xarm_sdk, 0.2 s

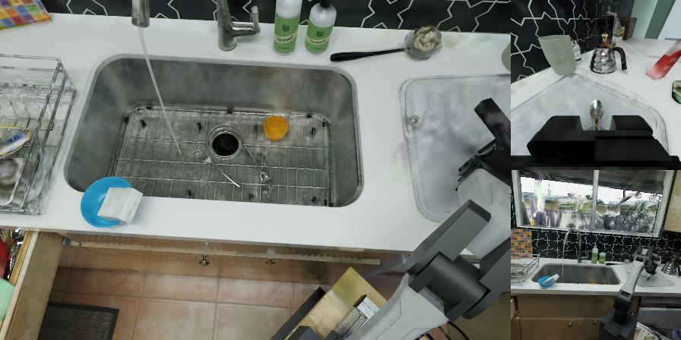R 656 13 295, 91 -16 -38, -18 -98 -1, 11. Camera -5 151 996, 28 29 -91, 73 -69 0
arm.set_servo_cartesian([656.2, 13.1, 295.1, -178.9, -67.7, -11.2])
arm.set_gripper_position(132)

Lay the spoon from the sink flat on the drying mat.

arm.set_servo_cartesian([646.3, 26.0, 277.5, -180.8, -63.8, -7.1])
arm.set_gripper_position(0)
